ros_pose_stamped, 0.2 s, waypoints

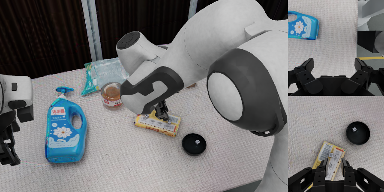R 465 -167 98, -9 -32 -94, -98 17 3, 28. L 324 247 296, -3 -1 -100, -100 -1 3, 85. Camera -111 45 949, 61 -15 -78, -24 -97 0
right_pose: {position: {x: 0.4653, y: -0.1665, z: 0.0977}, orientation: {x: 0.636, y: -0.754, z: 0.095, w: 0.137}}
right_gripper: {position: 0.0276}
left_pose: {position: {x: 0.3238, y: 0.2466, z: 0.2962}, orientation: {x: 0.712, y: -0.702, z: -0.007, w: 0.016}}
left_gripper: {position: 0.0850}

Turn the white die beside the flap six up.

right_pose: {position: {x: 0.4770, y: -0.1585, z: 0.0883}, orientation: {x: 0.569, y: -0.705, z: 0.264, w: 0.330}}
right_gripper: {position: 0.0281}
